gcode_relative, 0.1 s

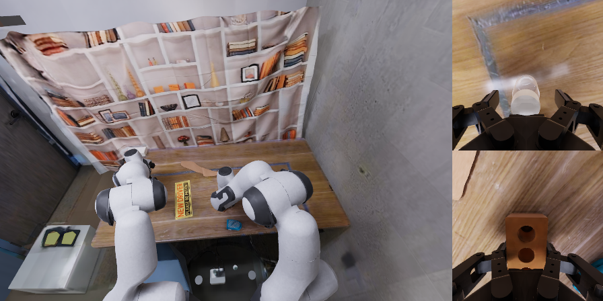R 486 -49 24, 0 0 -100, -80 -60 0, 48. L 646 449 49, 0 1 -100, -24 -97 0, 85. Camera -74 -26 1088, 69 -4 -72, -9 -100 -3

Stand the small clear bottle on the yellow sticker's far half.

T1 G91 G1 X0.0 Y0.0 Z0.0 A0.0 B0.0 C0.0 S7.9
T2 G91 G1 X-0.4 Y-0.1 Z-1.8 A-0.1 B0.2 C0.0 S45.0
